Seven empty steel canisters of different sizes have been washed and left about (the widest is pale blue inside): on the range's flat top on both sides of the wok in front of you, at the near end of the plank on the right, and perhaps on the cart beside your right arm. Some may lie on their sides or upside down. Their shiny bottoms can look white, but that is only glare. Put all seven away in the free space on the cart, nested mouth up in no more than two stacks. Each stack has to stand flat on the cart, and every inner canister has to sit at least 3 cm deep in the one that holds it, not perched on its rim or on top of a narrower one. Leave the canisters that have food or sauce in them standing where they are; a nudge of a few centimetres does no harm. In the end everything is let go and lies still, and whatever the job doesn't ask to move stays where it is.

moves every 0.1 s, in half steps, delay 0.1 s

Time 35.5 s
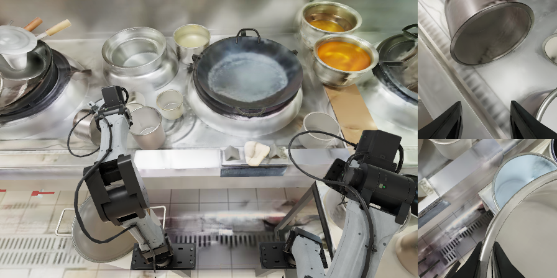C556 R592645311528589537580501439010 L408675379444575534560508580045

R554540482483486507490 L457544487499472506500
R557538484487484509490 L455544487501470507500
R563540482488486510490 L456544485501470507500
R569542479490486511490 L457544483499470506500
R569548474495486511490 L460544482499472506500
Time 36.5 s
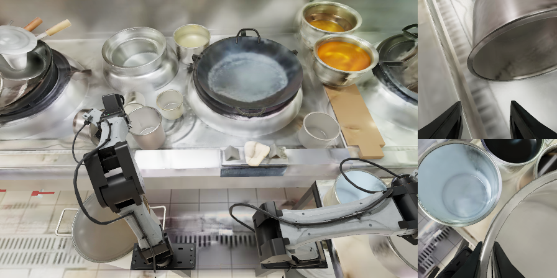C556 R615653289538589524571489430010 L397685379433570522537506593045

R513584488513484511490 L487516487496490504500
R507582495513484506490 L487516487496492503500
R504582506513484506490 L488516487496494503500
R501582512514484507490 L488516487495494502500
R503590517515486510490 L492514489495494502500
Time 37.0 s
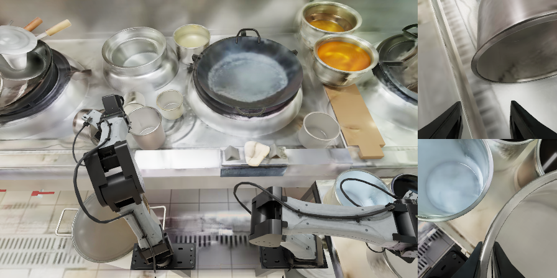C556 R616666284538589525572489431010 L396686378431570521535507593045

R503596517515488510490 L495510493
R499602520515490510490 L498504495
R497604519514492512490 L499500497
R495578520514492512490 L499500497
R493572519514492512490
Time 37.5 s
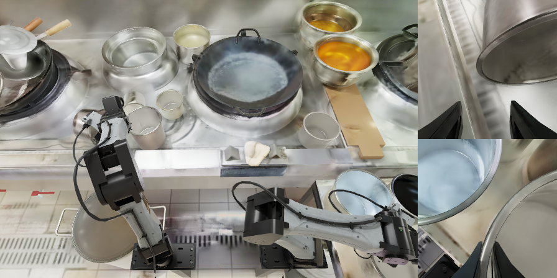C556 R616681284537589526573489432010 L396687377430569518533508594045

R495570520513492509490
R495572520514492512490
R489568521515492514490
R492560521514492512490
R492556521514492512490
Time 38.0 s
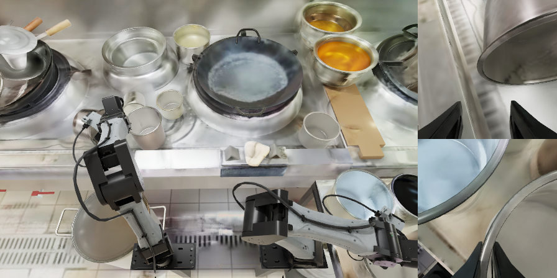C556 R617690284538589526573488432010 L395687377430570518533508594045

R489552521514492512490
R489546521514492512490
R487546521514492512490
R489546521514492512490
R487546521514492512490
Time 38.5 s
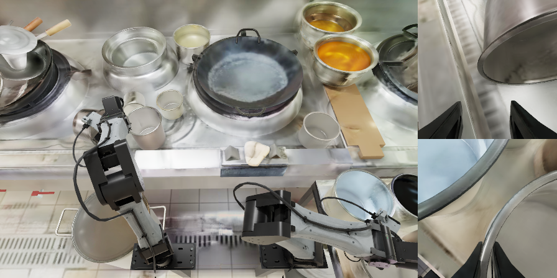C556 R617694284538589525573488432010 L396687377431570518533509594045

R487542522515492514490
R487536522515492514490
R487532522514492512490
R487530521515492510490
R487528521515492510490
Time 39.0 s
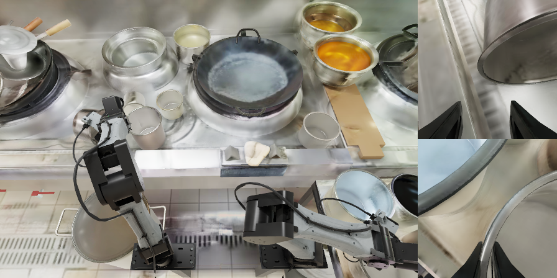C556 R617696284537589526573489433010 L396687377431570518533509594045

R488522519513494509490
R495512515509496504490
R499504511506498501490
R500500504
R498502504
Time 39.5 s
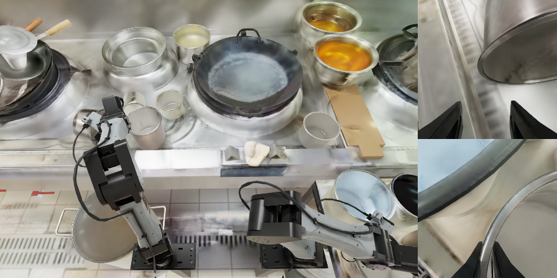C556 R616699286533589532575496434010 L396687377431570518533509594045

hold
hold
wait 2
R498500499499500502534 L483510503
R498500499499500502534 L466520505500496500500
R498500499499500502523 L448532510
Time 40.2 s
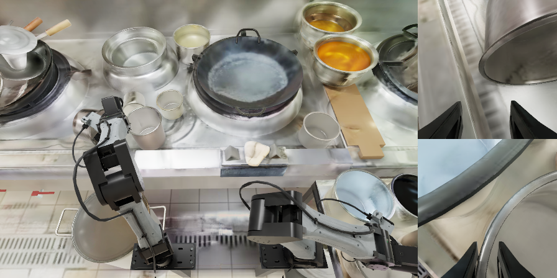C556 R616699286533588533576496435043 L393688376430570517531509595045

L441538520500496500500
R497484496 L440528530
R496468496 L445518535504502504500
R496442494 L454510533504504504500
R501424489 L464508531504506504500
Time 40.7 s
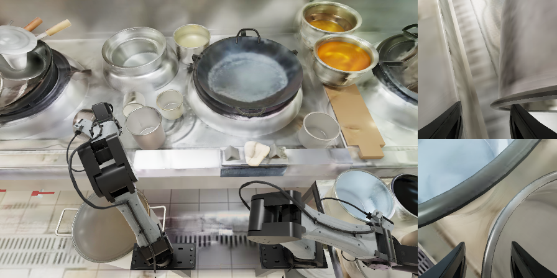C556 R614695287530589533576498435043 L383698377430571513528510596045

R507414495496496496500 L476500526505506503500
R512410504494492495500 L486496520504506502500
R510438503496492496500 L491492518
R513446515492488498500 L491490518
R512446529490480502500 L492490516
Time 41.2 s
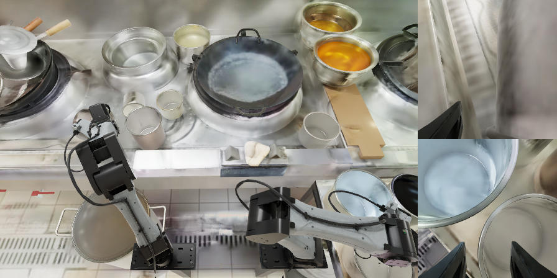C556 R616679287533589533579494439043 L381699378431571514529510595045

R513452522488484501500 L492490516
R513456527489486499500 L493492514
R509458536488486501500 L496492512
R509456545490484497500 L499496506502500501479
R505460543491488496500 L500498504500500500479
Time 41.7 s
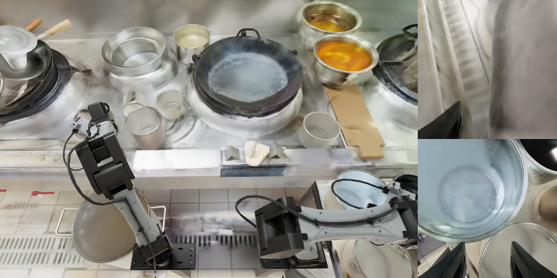C556 R619668297530589535589488456043 L380698380430570516530509595034

R498468544494490495500 L501500503500500500466
R495470545496492494500 L502500501500500500476
R493470546499492493500 L501498498500498500490
R492468547500494491500 L501500498500498500490
R489468548503494490500 L501500498500498500490
